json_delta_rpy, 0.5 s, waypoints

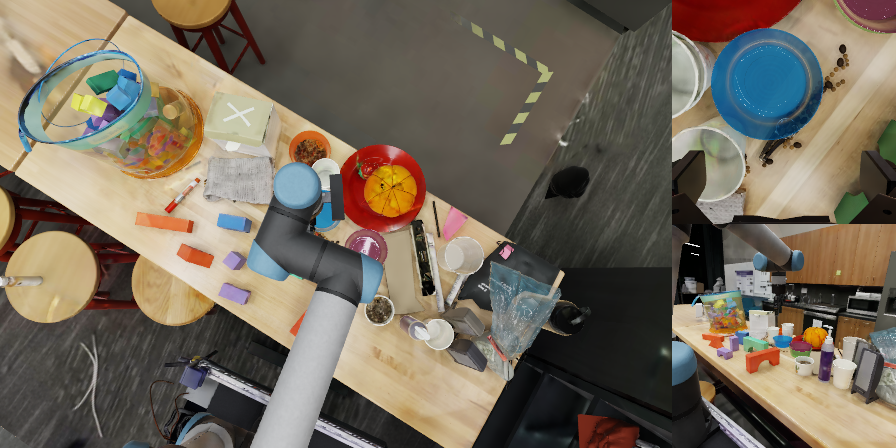R 597 139 198, 1 0 -100, -90 -44 -1, 85. Camera 497 30 1078, 11 4 -99, 38 -92 0

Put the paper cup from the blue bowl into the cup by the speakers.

{"arm": {"position": {"x": 44.9, "y": 76.6, "z": -74.2}, "rotation": {"roll": -0.3, "pitch": 0.3, "yaw": -6.1}}}
